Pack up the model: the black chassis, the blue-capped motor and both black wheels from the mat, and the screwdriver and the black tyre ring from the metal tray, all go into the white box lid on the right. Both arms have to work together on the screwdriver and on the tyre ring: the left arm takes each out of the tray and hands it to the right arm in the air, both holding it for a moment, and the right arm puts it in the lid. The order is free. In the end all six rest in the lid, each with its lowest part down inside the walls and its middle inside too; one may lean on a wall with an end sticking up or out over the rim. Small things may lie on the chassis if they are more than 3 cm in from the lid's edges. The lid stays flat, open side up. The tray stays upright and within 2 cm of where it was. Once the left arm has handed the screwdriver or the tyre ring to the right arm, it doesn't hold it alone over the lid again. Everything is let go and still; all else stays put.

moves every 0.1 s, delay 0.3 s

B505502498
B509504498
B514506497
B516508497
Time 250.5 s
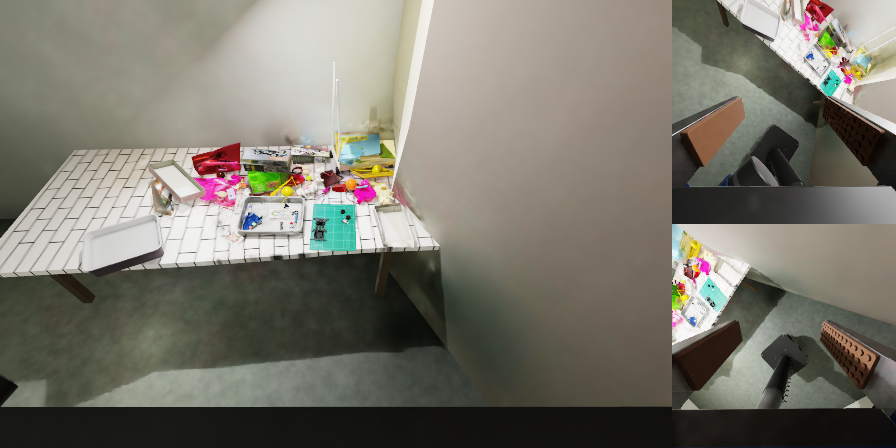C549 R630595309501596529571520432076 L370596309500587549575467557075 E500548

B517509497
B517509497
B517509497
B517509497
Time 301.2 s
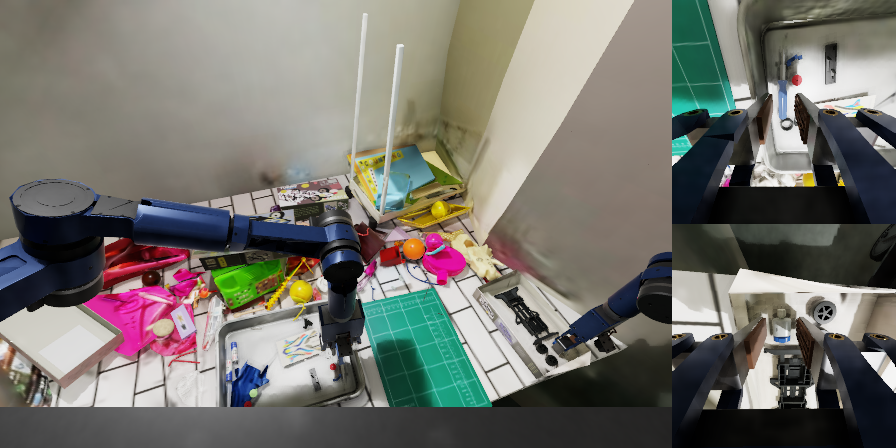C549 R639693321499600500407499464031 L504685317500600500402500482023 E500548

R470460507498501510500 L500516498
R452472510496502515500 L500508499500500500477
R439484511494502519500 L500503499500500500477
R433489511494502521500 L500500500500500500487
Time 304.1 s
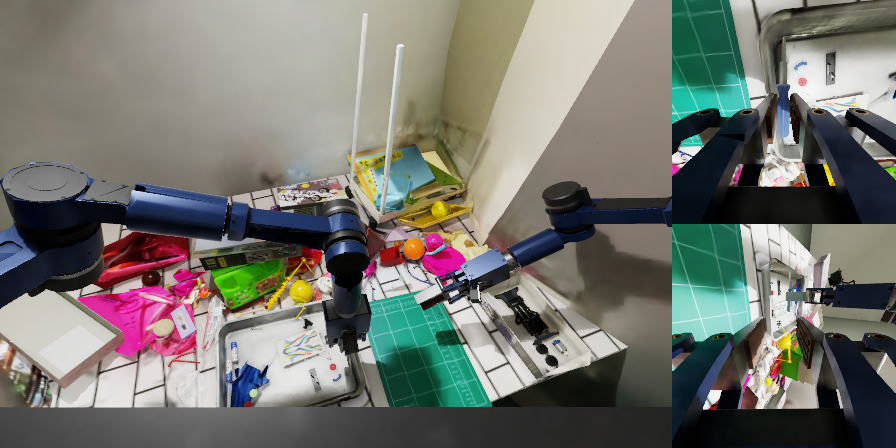C549 R547659333415547478454412488032 L510675317507600501402507483013 E500548

L544489508505497476490
L536491506504498480490
L524494504503499486490
L513498502502500492490
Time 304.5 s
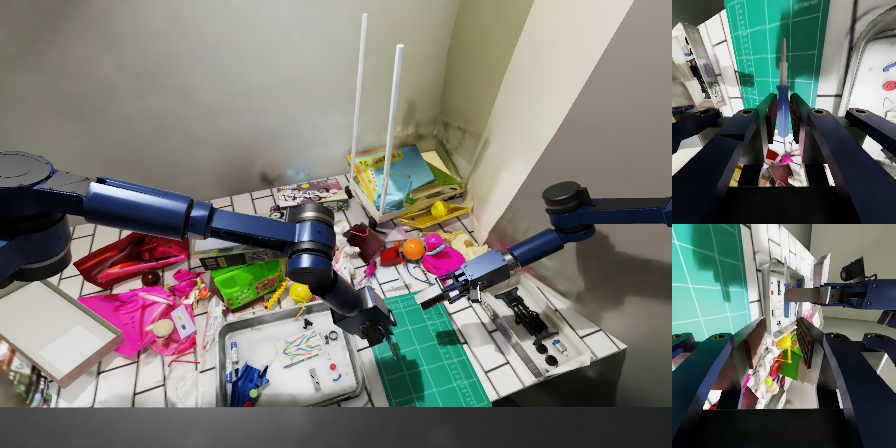C549 R547659333415547478454412488032 L531667321547588512415548481013 E500548

L506499501501500497490
hold
hold
hold
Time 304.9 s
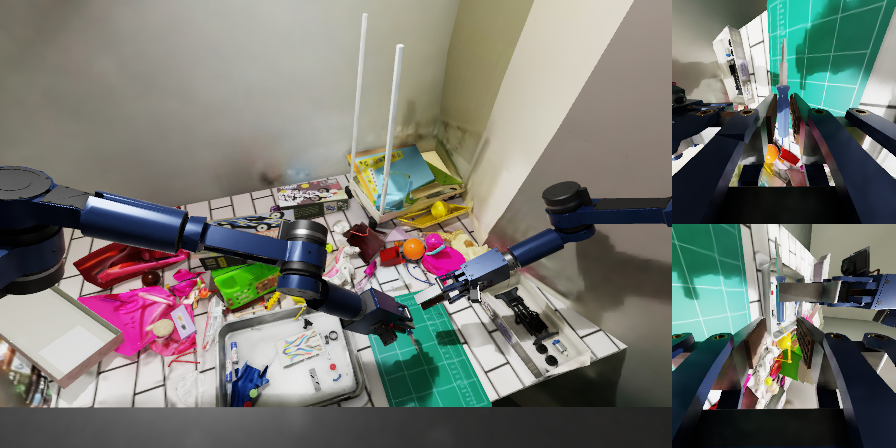C549 R547659333415547478454412488032 L540665323562577516425564482013 E500548

hold
R494504498
R489507496
R483510494
R480512493
R482510493
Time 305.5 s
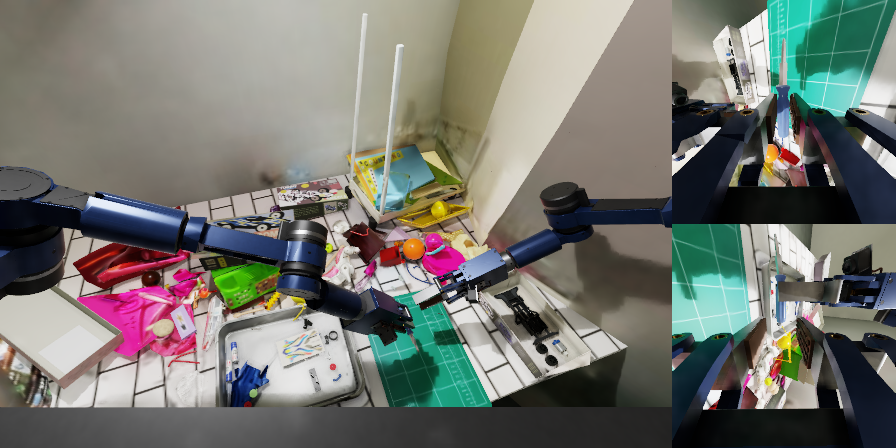C549 R546660333415547478454412488032 L540665323562577516425564482013 E500548

R486507495
R493504497500500501468
R498501499500500501468
R500500500500500500479
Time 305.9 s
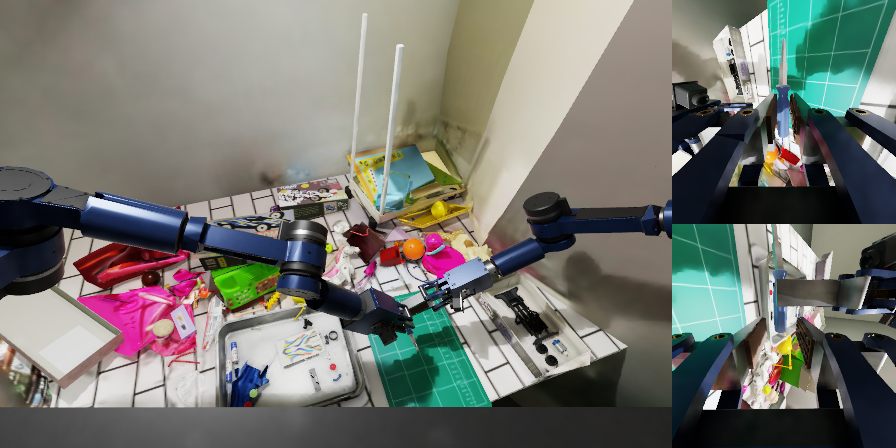C549 R539664331415547478454412488032 L540665323562577516425564482013 E500548

R500500500500500500487
R500500500500500500487
R500500500500500500487
hold
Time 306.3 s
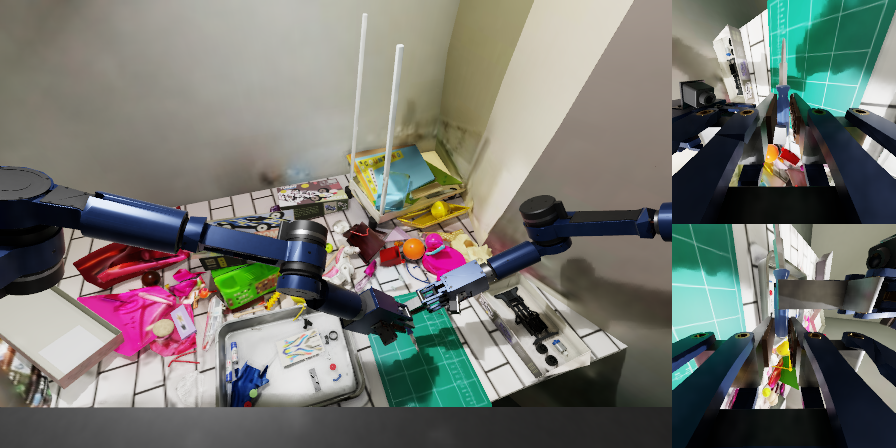C549 R538665330414547478455412487013 L540665323562577516425564482013 E500548

hold
hold
hold
L500501500500500500523
L500501501500500500523
L500500501500500500520
L500500500500500500506
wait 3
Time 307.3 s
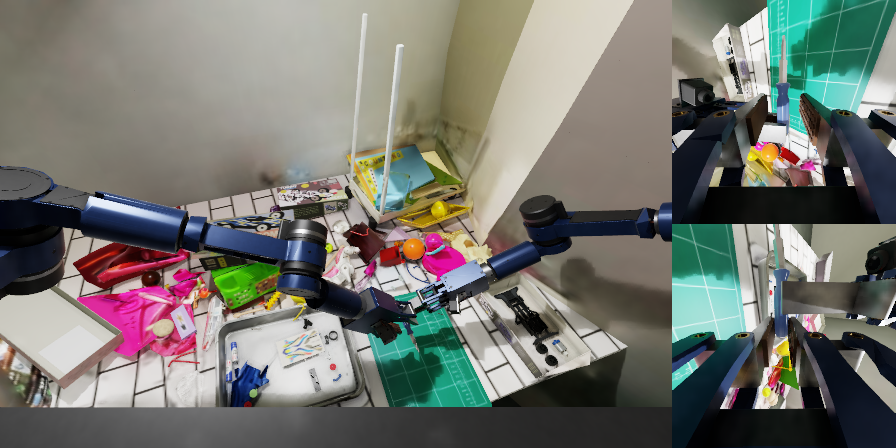C549 R538665330414547478455412487013 L540665324562577516425564481034 E500548

R506497501 L496495499
R512494503 L492490498
R525494507501500497490 L481487498501503501500
R536494509502499495490 L471486499502507503500
R548503512505498484490 L471496502504518509500
R556513514509498474490 L475507505506527514500
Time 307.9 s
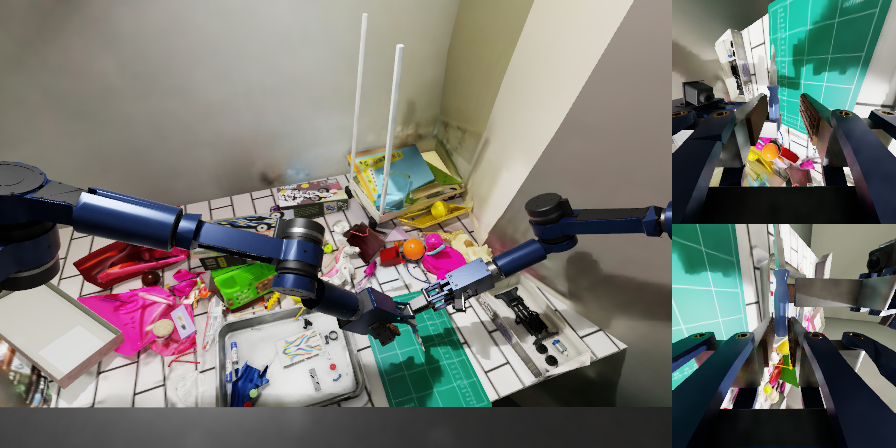C549 R540664331414547478455412488013 L539663322562577516425564481034 E500548

R561513516511497472490 L475513507506529516500
R564514515510497472490 L473515507506529515500
R564515516510496471490 L473515506506529515500
R564515515510496471490 L473516506507529515500
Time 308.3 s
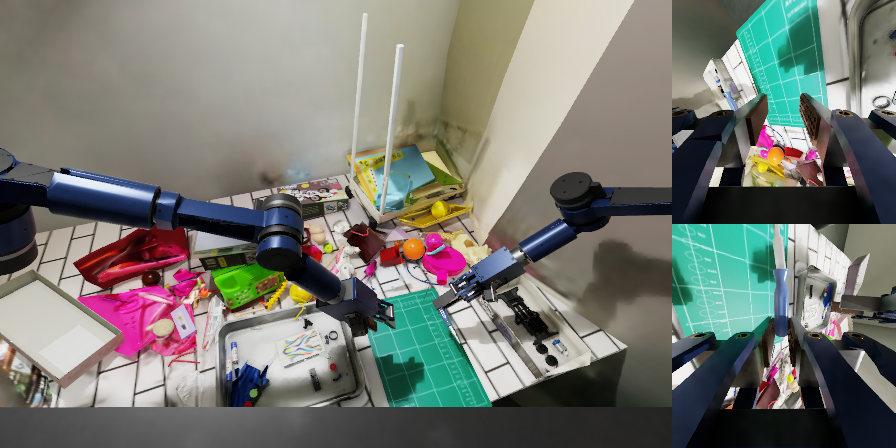C549 R563666335432571481432430480013 L526663323552586504415551513034 E500548

R562515515510496472490 L475515505507529515500
R560516514510496472490 L474515506507529515500
R547524510508497478490 L477514505507529515500
R534532506505497485490 L479514504507529515500
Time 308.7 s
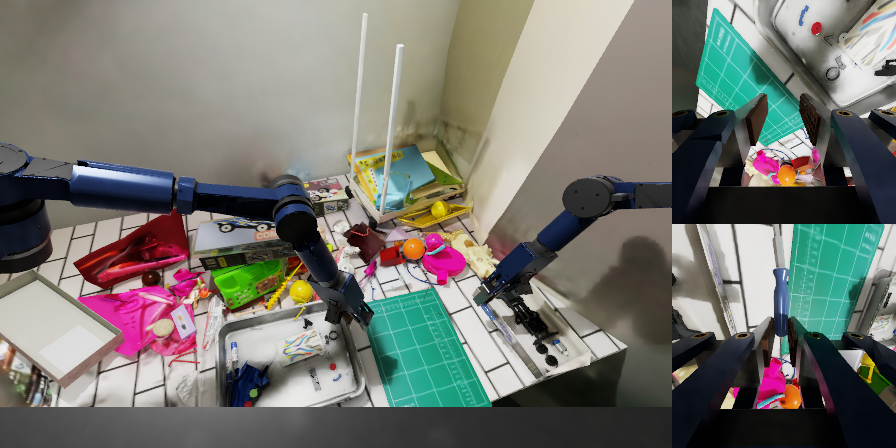C549 R588672341465593489412464470013 L514669326533594495419530551034 E500548

R518537501502499492490 L483517503505523512500
R504538499 L485521503504516508500
R500529498 L490520501502508504500
R500519498 L496517499
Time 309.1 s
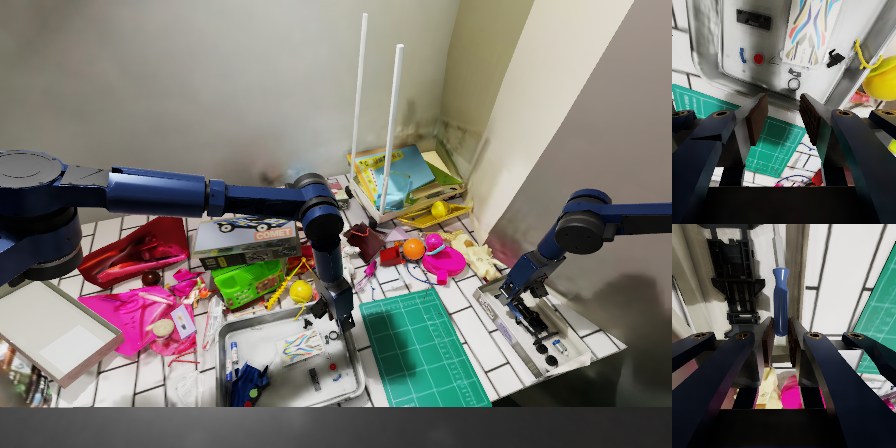C549 R609684346499600500407499464013 L502676328505600497449505586034 E500548

R500509499500500500514 L499509499
R500503499500500500513 L500503499
R500500500500499500511
hold
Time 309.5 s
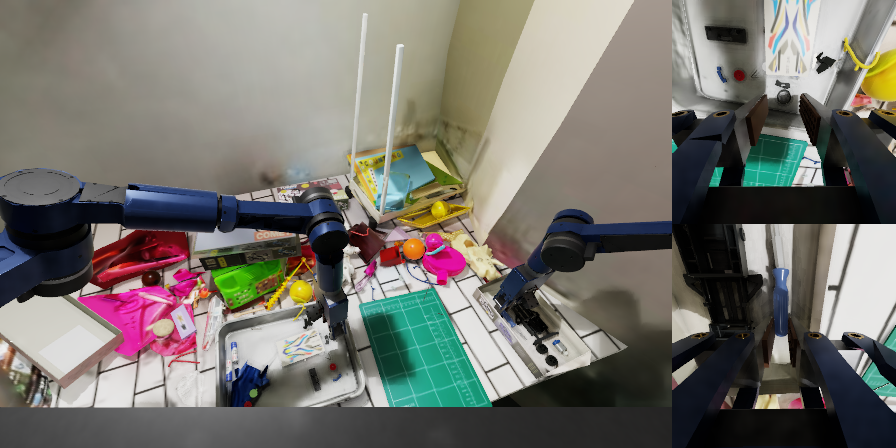C549 R610694346500600500407500464014 L499683329500600500458500591034 E500548

hold
hold
hold
hold
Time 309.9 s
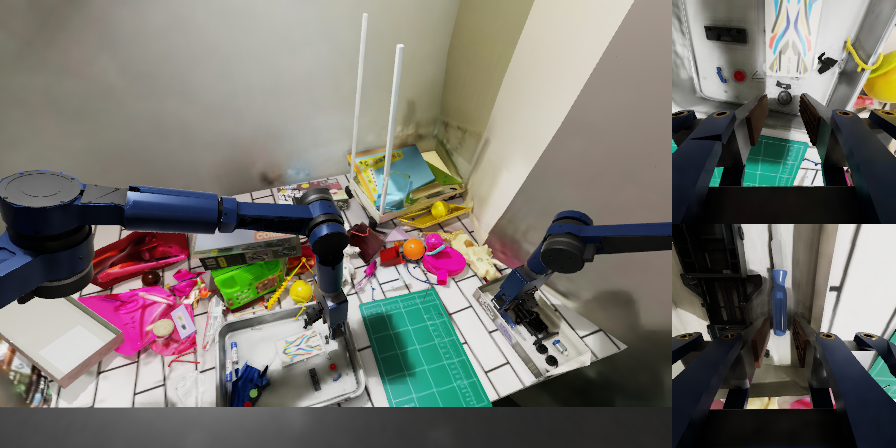C549 R610695346500600500407500464024 L499683329500600499458500591034 E500548

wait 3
R500494500 L501506500500497500500
R500487500 L501512501500494500500
R500470500 L501522500500495500500
R500457500 L501529500
R486455498498501506500 L500524498
R472457493496502513500 L500516498
R456468488494503520500 L500508499500499500475
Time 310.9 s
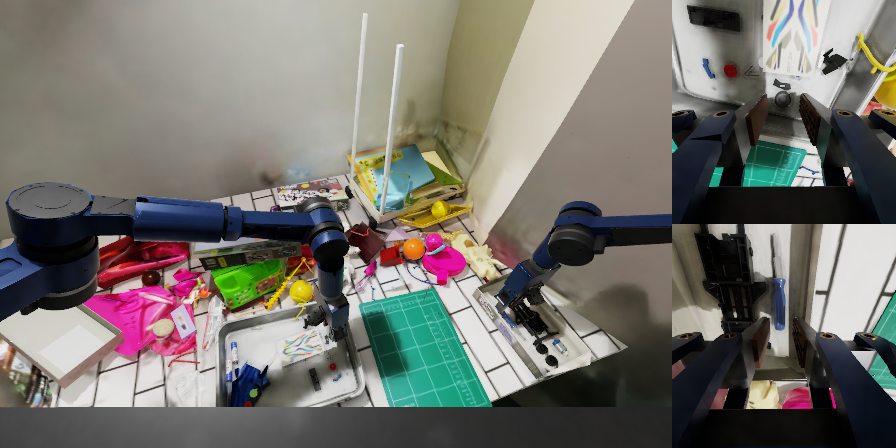C549 R610686345500600500407500464024 L499690330500600500453500588034 E500548

R444478483493504525500 L500502499500499500475
R440482480492504526500 L500500500500500500482
R440482480491504526500 L500500500500500500489
R439482480491504527500 L500500500500500500489
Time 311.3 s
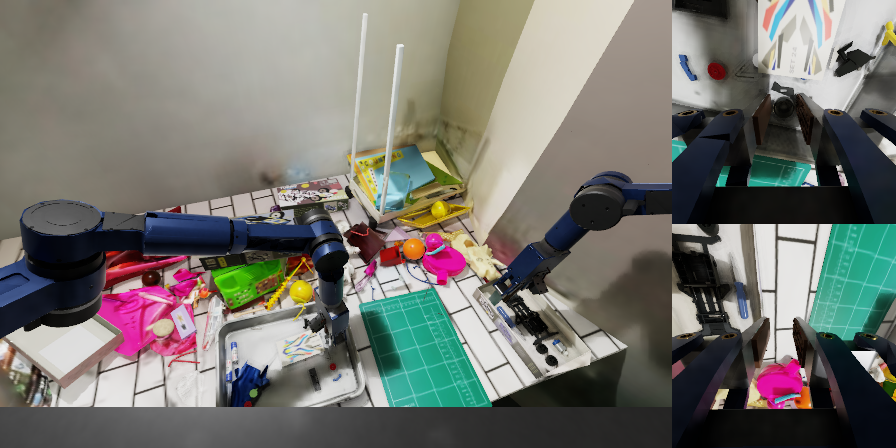C549 R594671340477597492409475467024 L499696329500600500453500588023 E500548

R439483479491504527500 L500500500500500500489
R447486482491504523500
R454488484492503519500
R469492489495502513500
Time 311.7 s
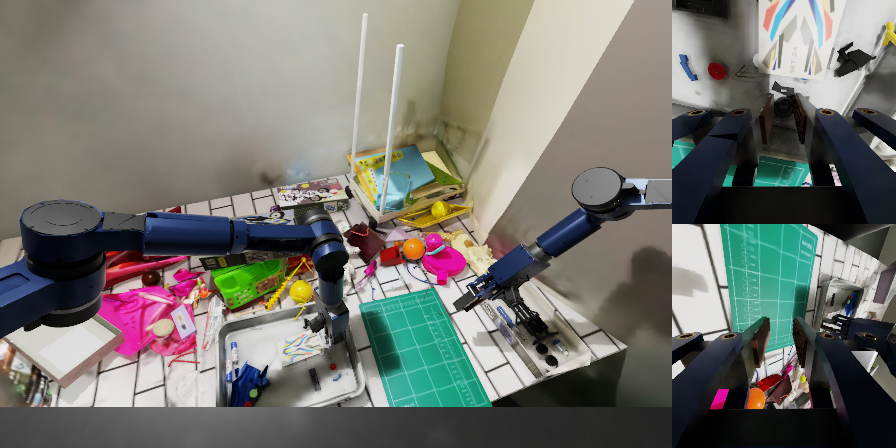C549 R568662332440578483426437476024 L499696329500600500453500588020 E500548

R482496493497501508500
R492498497499500504500
R498500499
hold
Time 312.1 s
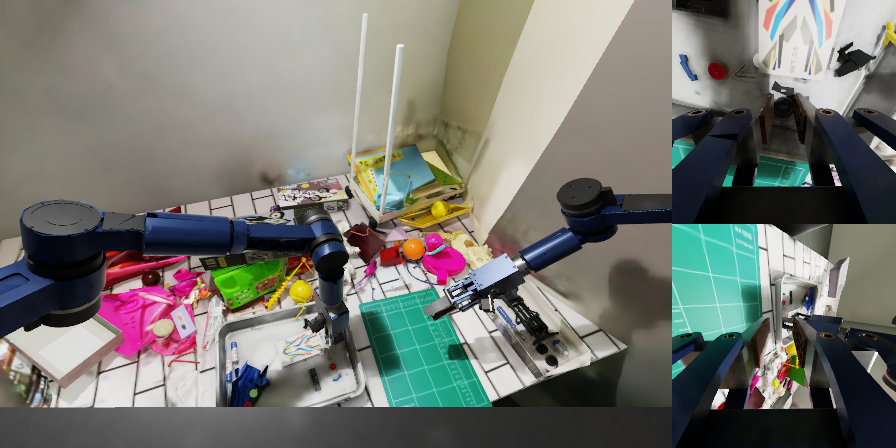C549 R551657326422559480443419485024 L499696329500600500453500588020 E500548

hold
L499495500
L499489500
L500475500
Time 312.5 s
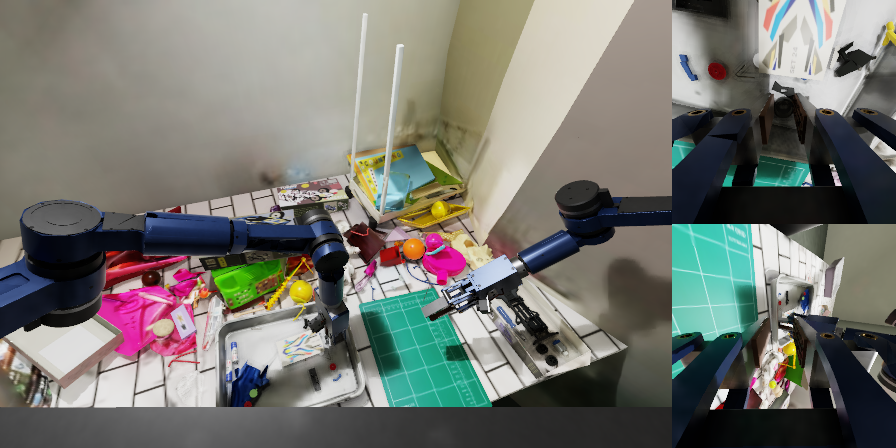C549 R550657326421557479445418485024 L499696329500600500453500588020 E500548

L499463501
L508457501501501498490
L517454500502502495490
L536465497506506486490
